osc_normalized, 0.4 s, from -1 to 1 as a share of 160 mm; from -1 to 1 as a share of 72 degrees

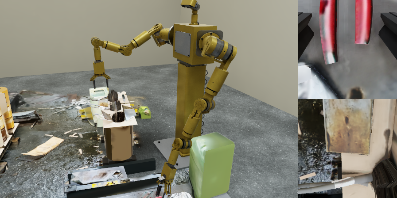R 564 -371 510, -5 -7 -100, -99 15 4, 90. L 375 455 18, 31 4 -95, 11 -99 -1, 59. Camera 896 1678 1161, -32 -88 -34, -94 34 0

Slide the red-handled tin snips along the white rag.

[0.000, 0.000, 0.000, 0.000, 0.000, 0.000, -1.00, 0.010, -0.004, 0.000, 0.002, 0.005, -0.006, -0.05]
